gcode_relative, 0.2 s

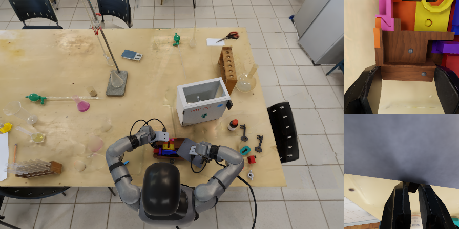R 204 -212 34, -9 -25 -96, 94 -35 0, 12. L 304 76 35, 2 -19 -98, -100 4 -2, 53. Camera -12 -25 1024, 44 1 -90, 0 -100 -1

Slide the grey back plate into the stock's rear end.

T1 G91 G1 X0.1 Y0.7 Z0.9 A0.0 B0.0 C0.0 S0.0
T2 G91 G1 X0.0 Y0.0 Z0.0 A0.0 B0.1 C0.2 S40.2
